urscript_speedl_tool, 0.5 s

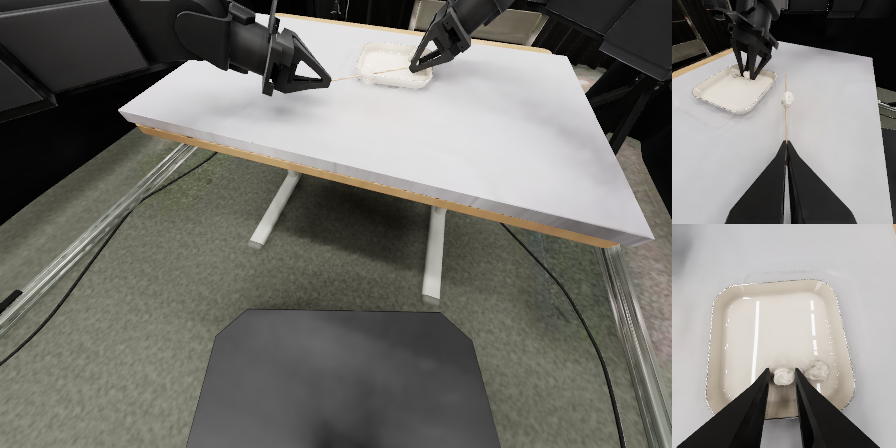R 167 209 506, -57 80 19, 33 1 95, 29. L -19 180 377, 89 44 15, 17 -1 -99, 1. Base. Camera 226, 1 86 51, 100 -1 0

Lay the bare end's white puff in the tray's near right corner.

speedl(in_tool([0.063, -0.057, -0.061, 0.12, -0.04, -0.20]), a=5) # right
rq_move(179) # right
speedl(in_tool([0.000, 0.000, 0.000, 0.00, 0.00, 0.00]), a=5) # left
rq_move(255) # left
set_base([0.000, 0.000, 0.000])
